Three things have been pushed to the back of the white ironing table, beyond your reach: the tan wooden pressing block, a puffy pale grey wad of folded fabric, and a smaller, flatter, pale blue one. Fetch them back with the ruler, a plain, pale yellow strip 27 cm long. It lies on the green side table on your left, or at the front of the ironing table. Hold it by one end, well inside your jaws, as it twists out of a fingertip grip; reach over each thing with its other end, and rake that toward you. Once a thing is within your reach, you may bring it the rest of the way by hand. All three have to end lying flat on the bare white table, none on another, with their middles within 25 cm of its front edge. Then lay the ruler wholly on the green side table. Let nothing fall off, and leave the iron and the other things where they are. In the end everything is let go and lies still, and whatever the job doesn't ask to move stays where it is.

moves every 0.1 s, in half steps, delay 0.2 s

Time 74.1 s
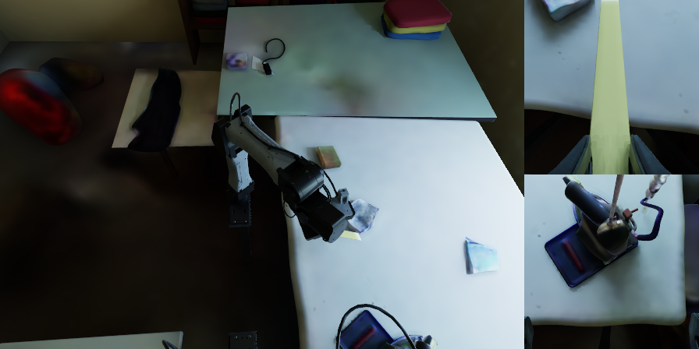C558 R557665231548587505509501400098 L537684321536593505526495404025

L494510515509498505490
L496510514507498505490
L498508510506498503490
L499504508
L499502504
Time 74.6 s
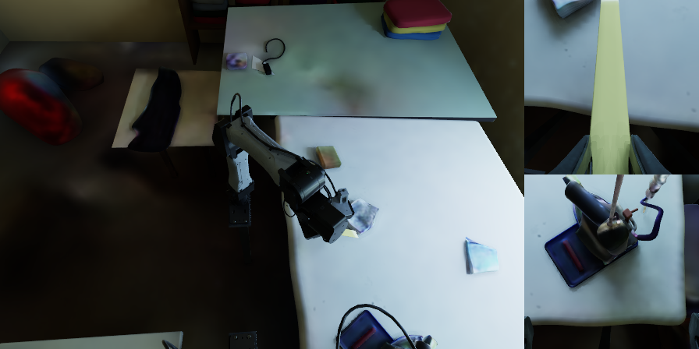C558 R557665231548587505509501400098 L537685323534594507527498404025

hold
hold
hold
hold
L500498502
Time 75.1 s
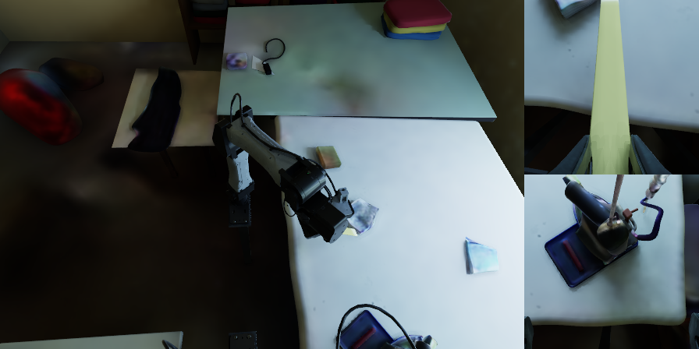C558 R557665231548587505509501400098 L537685323534594509527499404025

L501494506500502500490
L509490520502510498490
L515484533501516496490
L523484550501526494490
L529480561497536491490
L533478564496544487490
L538480558494552487490
L539484550492558487490
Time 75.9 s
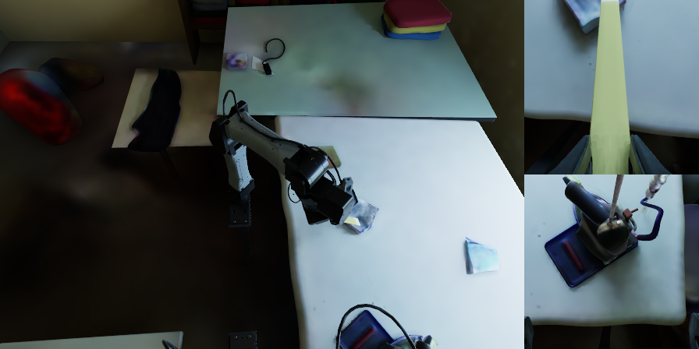C558 R557665231548587505509501400098 L542685337535593510519503402025

L544484545492560487490
L544484541490562484490
L547482540491564482490
L547480540489566480490
L549476538489566478490
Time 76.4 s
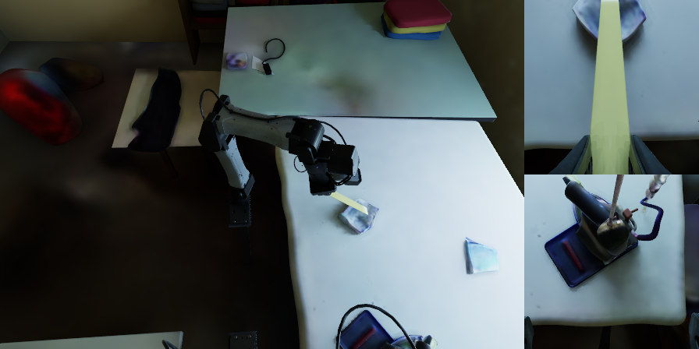C558 R557665231548587505509501400098 L548686354537593501496503400025

L551476536490566476490
L551476534488566476490
L557480525489564480490
L562478518491560480490
L566478494492552485490
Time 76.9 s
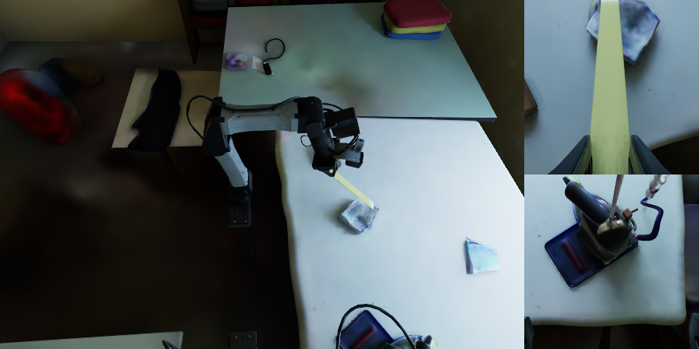C558 R557665231548587505509501400098 L554687370538592489470501404025

L562480479496542489490
L558486462497530495490
L549490459498520500490
L541492456498514502490
L527488468498510500490
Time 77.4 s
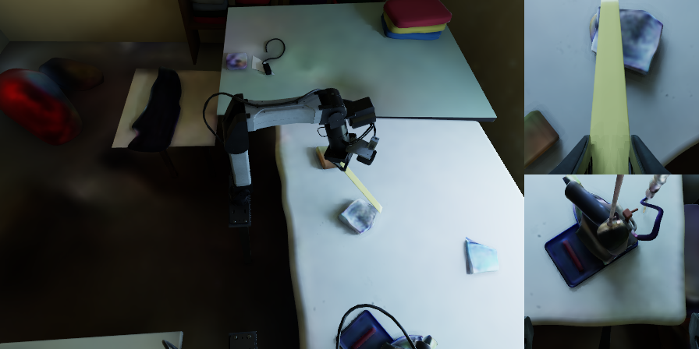C558 R557665231548587505509501400098 L565688371534592482453501412025

L524488475498506498490
L522488477498504498490
L526488474498504498490
L526490474498502500490
L524490477
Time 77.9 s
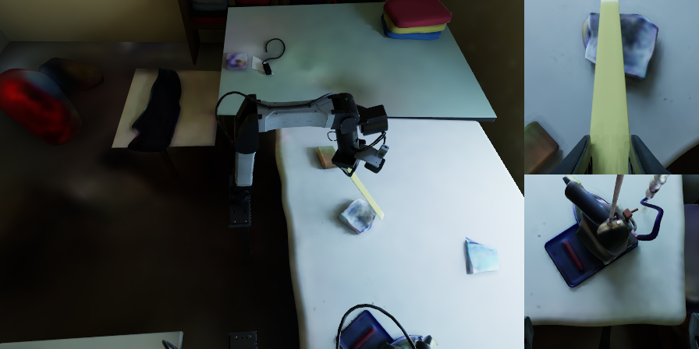C558 R557665231548587505509501400098 L569689368530594484450501414025

L522490477496502499490
L522488477
L517488478494504497490
L513488480495504495490
L511486481495504495490
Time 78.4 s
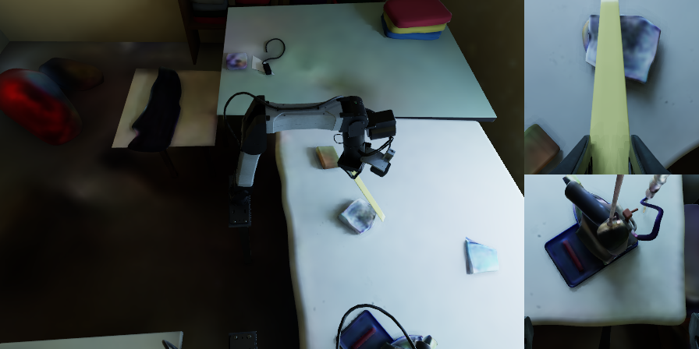C558 R557665231548587505509501400098 L571690367527595486450502413025

L511484481493504493490
L513484480493504493490
L513484480493504493490
L511486481493502493490
L508492485493502495490
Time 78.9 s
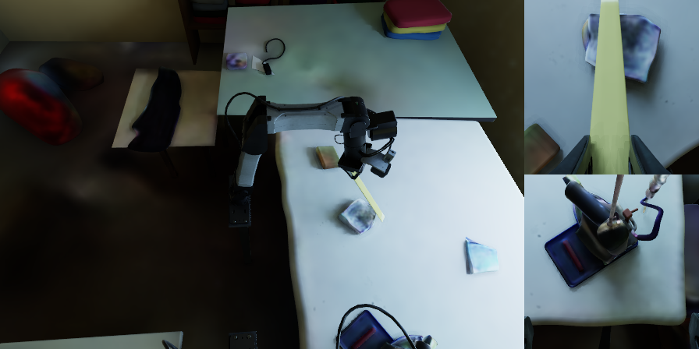C558 R557665231548587505509501400098 L571689366527595487450502414025

L506496489494502497490
L507496493
L507496497
L504498499
hold
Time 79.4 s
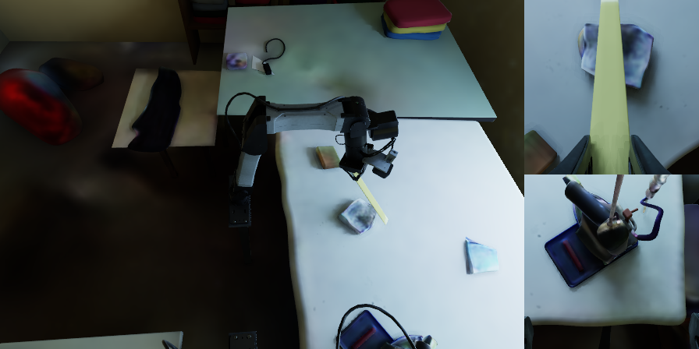C558 R557665231548587505509501400098 L572688364528595484449500414025

hold
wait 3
L498508500
L498512500
L496526497
L493538495500502502490
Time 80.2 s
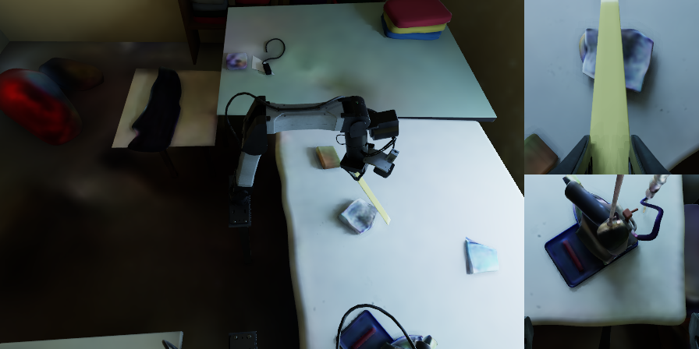C558 R557665231548587505509501400098 L573688364530594483449501414025

L491546495
L495542495500504498490
L494532499501502494490
L494522501501502492490
L478516511501502494490
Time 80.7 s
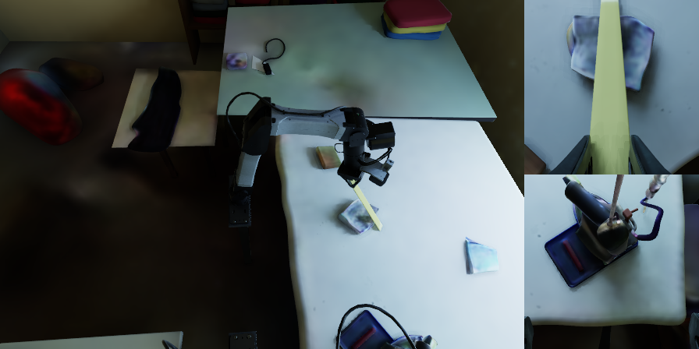C558 R557665231548587505509501400098 L572699363526595482448498415025

L469514517
L451510529
L436506537
L420502548
L413500551503500505490
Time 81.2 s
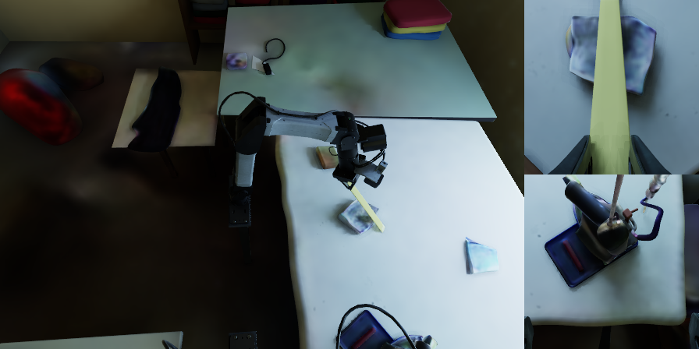C558 R557665231548587505509501400098 L569702365530594481447500415025

L407500552503502505490
L403502550503504507490
L401504550503504507490
L400504547503504507490
L400506543503506509490
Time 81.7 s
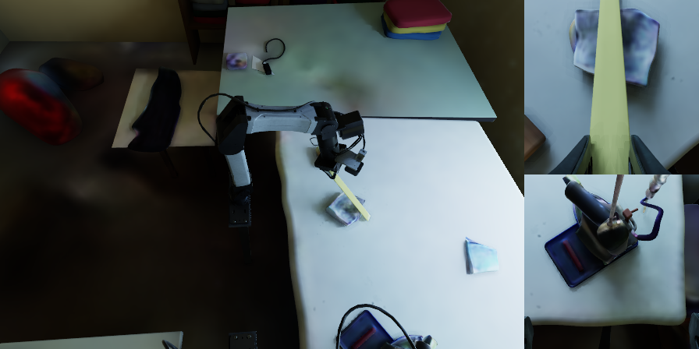C558 R557665231548587505509501400098 L555701376532593482449501414025

L403506540503506509490
L410506533500508510490
L415506525500508510490
L431494514498508510490
L441484505498506510490
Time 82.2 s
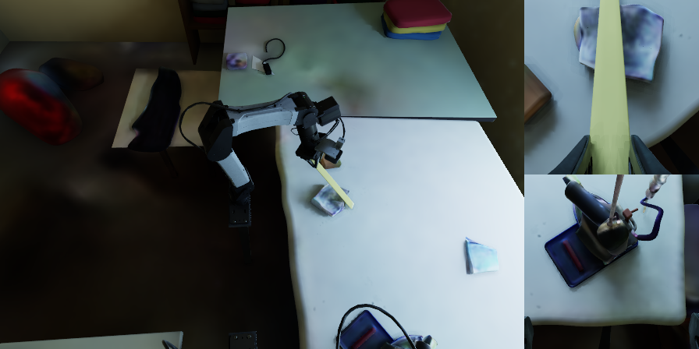C558 R557665231548587505509501400098 L542700385532593484449503414025

L458462494498506510490
L473440490499504508490
L484430487
L486438486499502508490
L482462485496500512490
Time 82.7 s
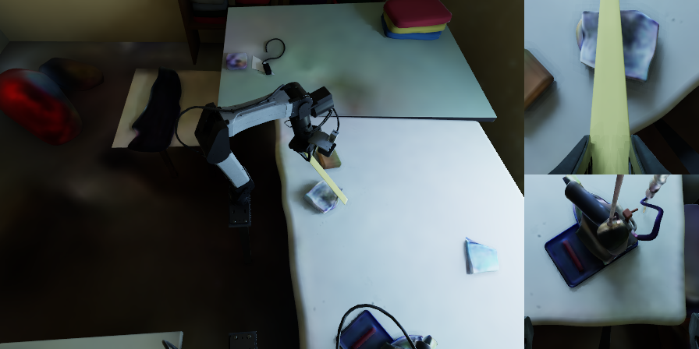C558 R557665231548587505509501400098 L539691387532593484448504415025

L478476486496500512490
L477490490496498512490
L479496493496498510490
L481500493499498508490
L483500495499498506490
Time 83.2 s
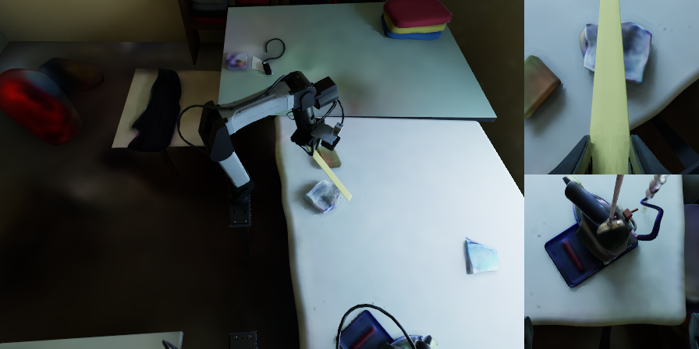C558 R557665231548587505509501400098 L539686386531594483446502416025

L484500496499498506490
L484500496499498506490
L486500498
L490498498
L494498501
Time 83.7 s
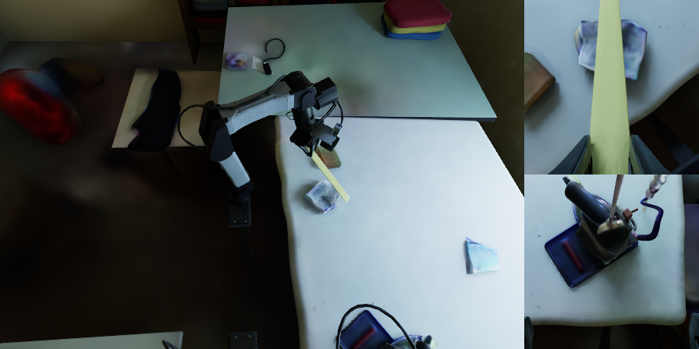C558 R557665231548587505509501400098 L538686385528594482447500415025

L498498502
hold
L500496502
hold
hold
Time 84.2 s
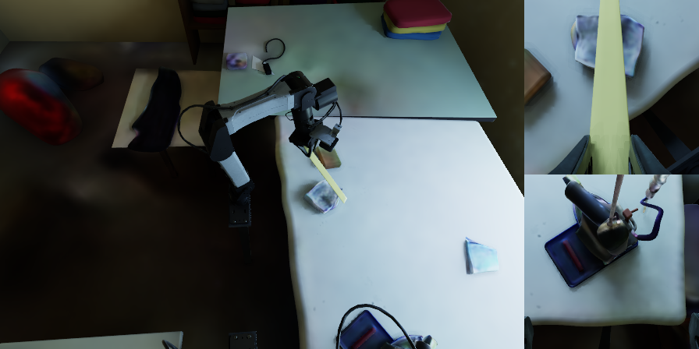C558 R557665231548587505509501400098 L537686385527595482447500415025

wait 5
L509500495
L515498492499500496490
L535496483495498493490
L552496476494496489490
L574496467490494484490
L589500461487492482490
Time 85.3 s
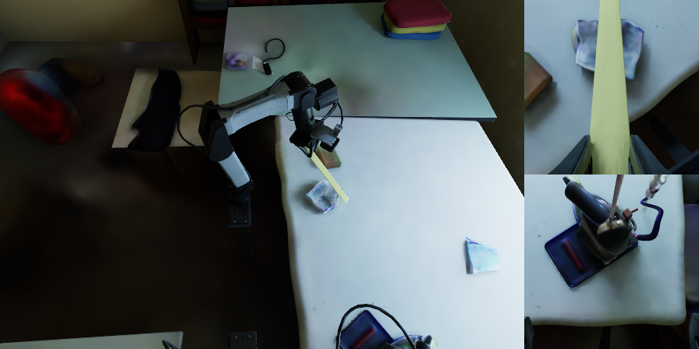C558 R557665231548587505509501400098 L539685383530594483447501415025

L599508459485490479490
L604512457483490477490
L604520455483488477490
L600532455483488481490
L602538453483490481490
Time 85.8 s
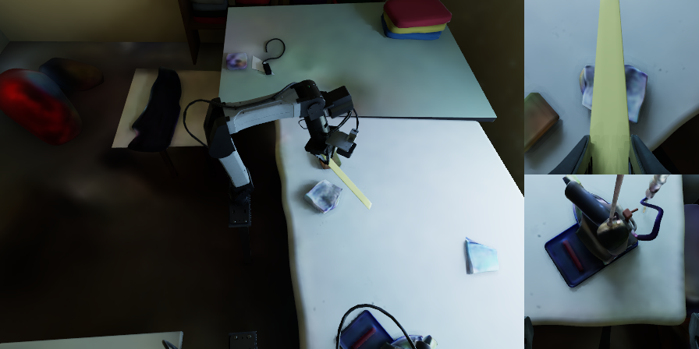C558 R557665231548587505509501400098 L554685375541589480450503414025

L604536455483490481490
L604534455483490479490
L604532453485490477490
L602532453485490477490
L602532453485490477490
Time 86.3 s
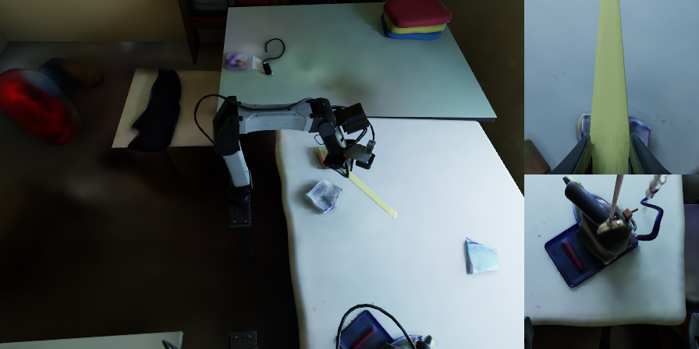C558 R557665231548587505509501400098 L569691366549583475454501411025

L604532457488488476490
L603534459490488476490
L603532459490488476490
L603532459491488476490
L603532461492488474490
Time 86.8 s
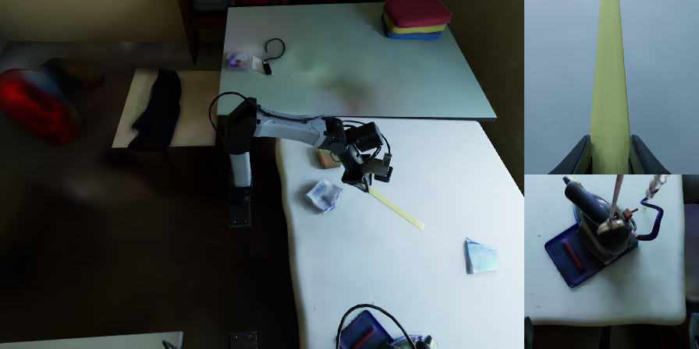C558 R557665231548587505509501400098 L585696356559576472457499409025

L601530461492488474490
L601528461490488474490
L601526459490488474490
L603520459490488472490
L608512458491488468490
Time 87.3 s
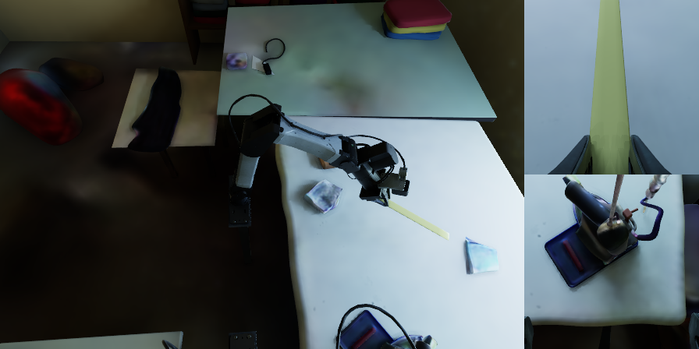C558 R557665231548587505509501400098 L600704348566569471462498408025

L610504458491488466490
L608504458491488466490
L606506458493488469490
L602508457493488469490
L602510457491488468490
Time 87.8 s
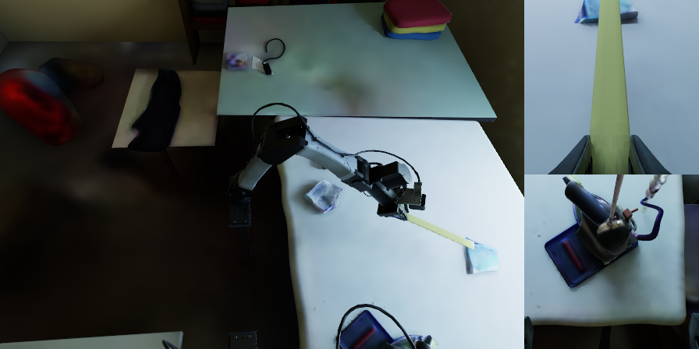C558 R557665231548587505509501400098 L616710339575560472466499406025

L599512459491488468490
L597514460492488472490
L593514462494490475490
L588514467497492483490
L581516472497492491490
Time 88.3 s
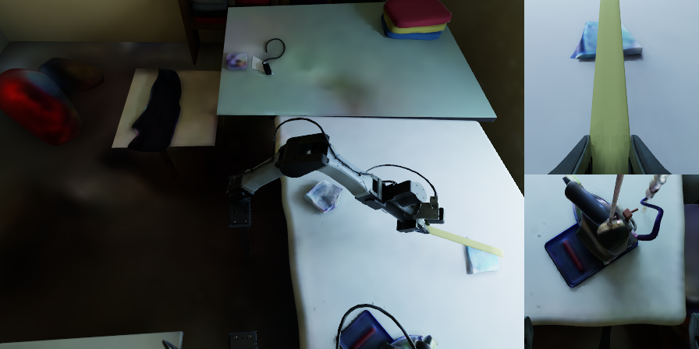C558 R557665231548587505509501400098 L633715331583550473470499405025

L557516483499494496490
L542530488501494506490
L534542491504496515490
L536550487505496517490
L522554491506498515490
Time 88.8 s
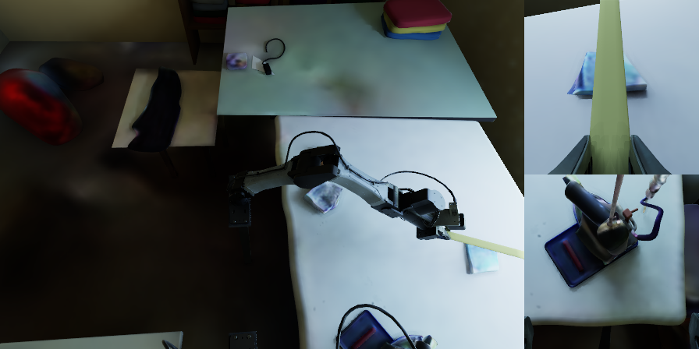C558 R557665231548587505509501400098 L645712327585546475472499404025

L513560492505498517490
L511558494505498517490
L518552491504498513490
L515548492504498511490
L513550492504498511490
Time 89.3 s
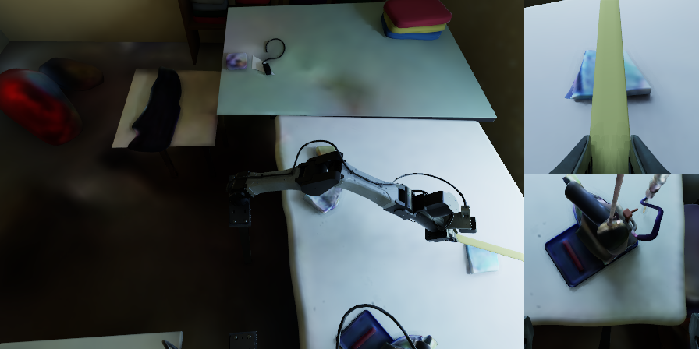C558 R557665231548587505509501400098 L650714326582552476472499404025

L513550492504498511490
L513550492504498511490
L509550493504498511490
L503548496503498509490
L499548496503498509490
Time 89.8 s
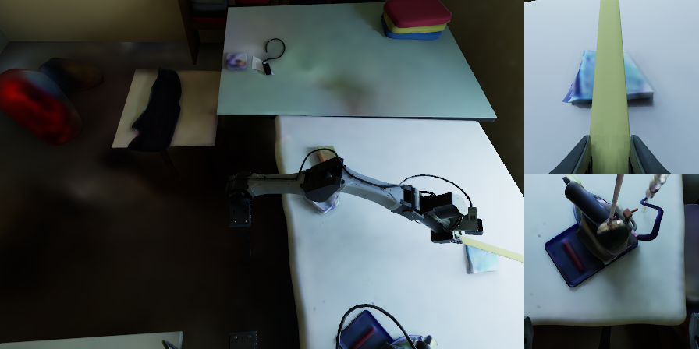C558 R557665231548587505509501400098 L653715325580555476472499404025

L501544496503498505490
L503540496
L505538495
L505534495
L505526497
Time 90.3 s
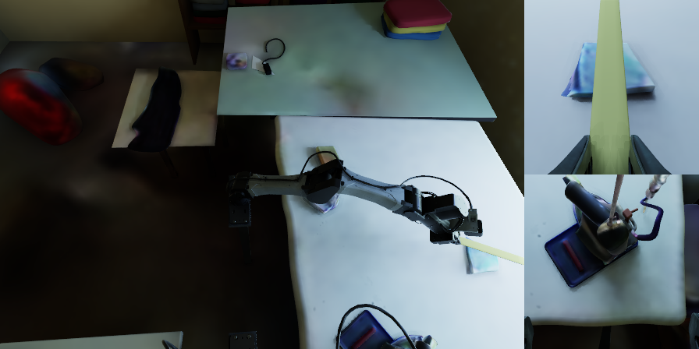C558 R557665231548587505509501400098 L652718325579557477473500404025

L504512499
L506498501
L504492501
L502496502
hold
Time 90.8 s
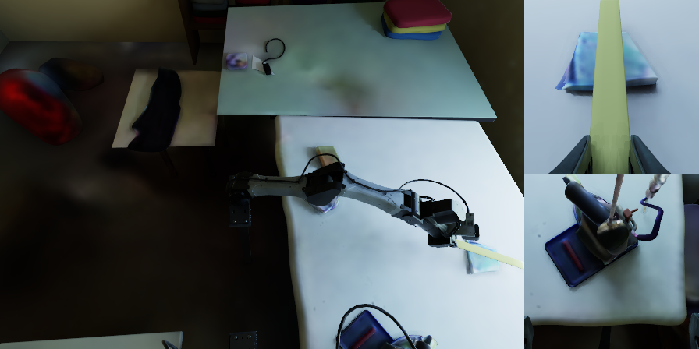C558 R557665231548587505509501400098 L653721324579558478473500404025

hold
L500494502
L500492502
L500492502
L500494502
L500492502
L500492502
L500492500
L500492500
L500494500
L500494500
L500494500
L498496500
L496500499500500502490
L492510501499500506490
L487520504501500508490
L483530507502500510490
L477538507504500513490
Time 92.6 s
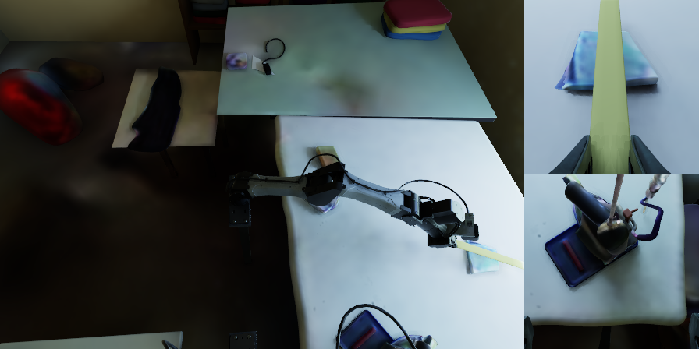C558 R557665231548587505509501400098 L652723324578558478473500404025

L477526507502500510490
L479508505503500509490
L477506507502500510490
L475506506502500512490
L469504507504500513490
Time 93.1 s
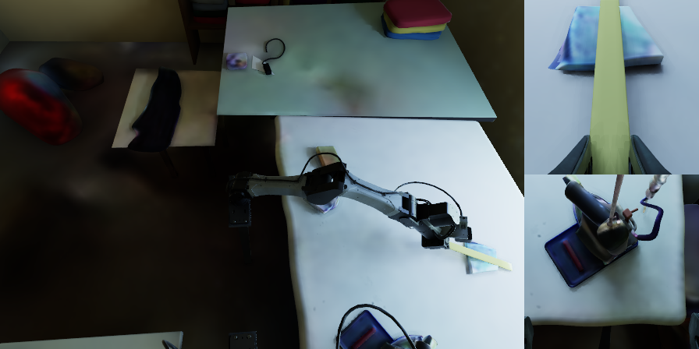C558 R557665231548587505509501400098 L650728325575562479473500404025

L465502507504498515490
L462500508504498515490
L460500508504498515490
L456500509504496515490
L452498509505496517490
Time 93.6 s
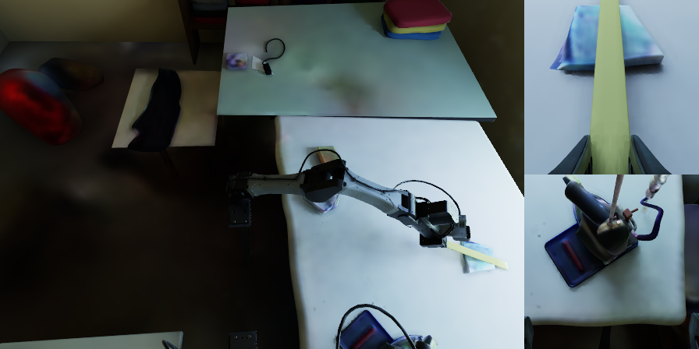C558 R557665231548587505509501400098 L647727326573565479474499404025

L448496510505496517490
L444496508505496517490
L436496508505496519490
L430494507505496519490
L424494508505496519490
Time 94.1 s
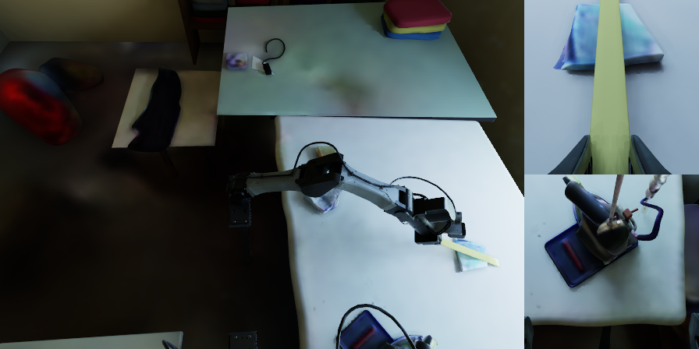C558 R557665231548587505509501400098 L640724327570569481476499403025

L418494508507494519490
L410494508507494519490
L405494510505494517490
L399494511505492517490
L397494512505492517490
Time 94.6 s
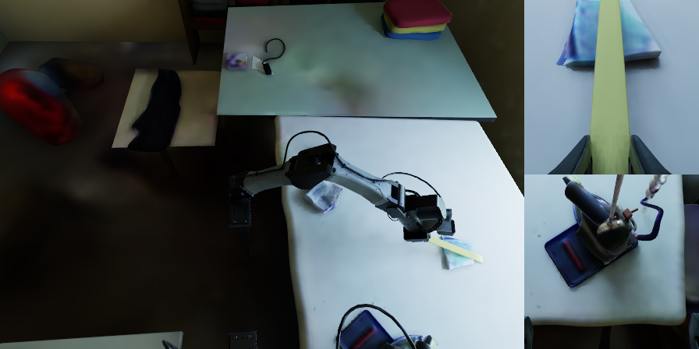C558 R557665231548587505509501400098 L625720329565575485478499402025

L397494510505492517490
L395494510505492517490
L395494512505492517490
L393494512505492517490
L393494512505490517490
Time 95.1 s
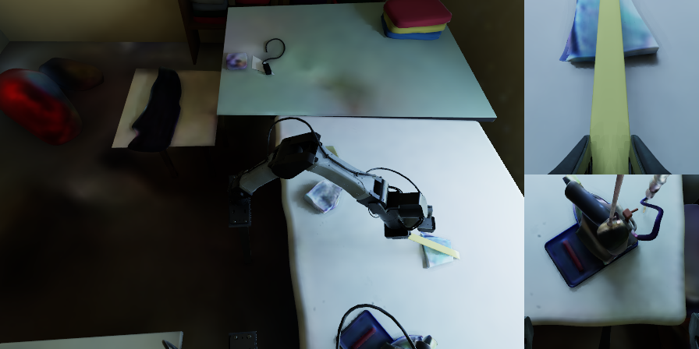C558 R557665231548587505509501400098 L609717330561579487482498402025

L391496512505490517490
L391496512505490517490
L391498513505490519490
L391500513505490519490
L389504513507490519490
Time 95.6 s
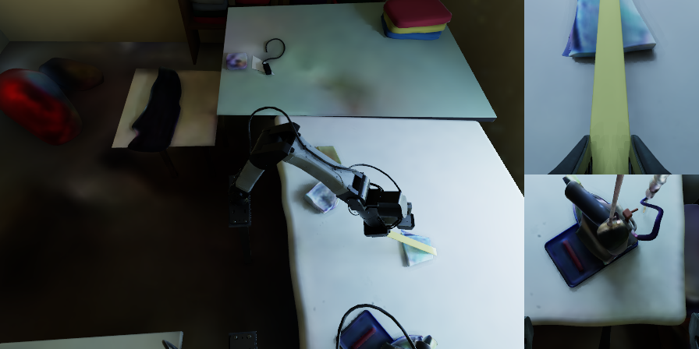C558 R557665231548587505509501400098 L591712330556582490486498401025

L387506513507490519490
L387506513507490519490
L386508515507490517490
L384510515507488519490
L384512515509488520490
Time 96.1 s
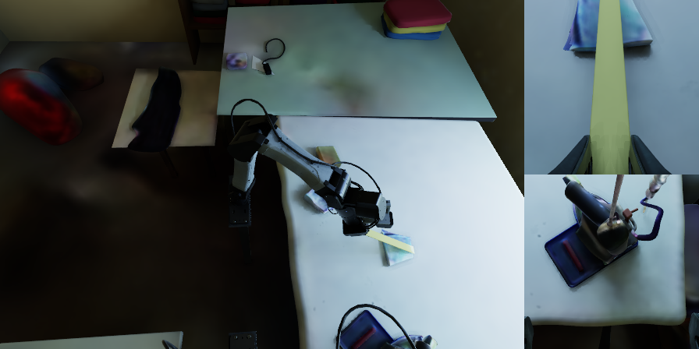C558 R557665231548587505509501400098 L573709329552585492490496401025

L386512517509488518490
L386514519509488518490
L385516521509488518490
L390518519510488516490
L394520520510486514490
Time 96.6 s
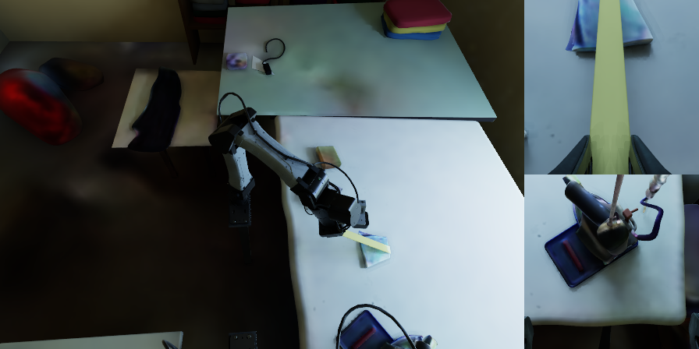C558 R557665231548587505509501400098 L554707327548587493493495400025

L403520524510486514490
L411518525512486512490
L433506528513488510490
L447496528513490510490
L469474532513492508490
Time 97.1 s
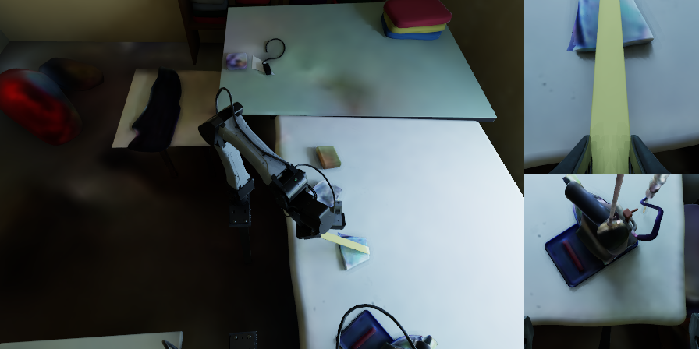C558 R557665231548587505509501400098 L538705325546589493497494400025

L485452530513494506490
L496438526512498504490
L502440525512498504490
L498462526513500506490
L498482528517500509490
